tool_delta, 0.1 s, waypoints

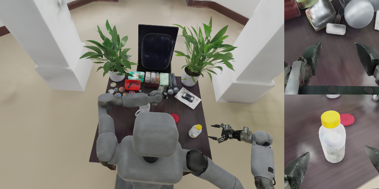R 504 1084 374, -74 57 35, 42 -1 91, 88. L 211 1189 747, 33 76 56, 89 -5 -46, 54. Camera 1245, 1 85 53, 100 -1 0

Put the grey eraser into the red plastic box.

R492495530501500501501 L500501500498500500499
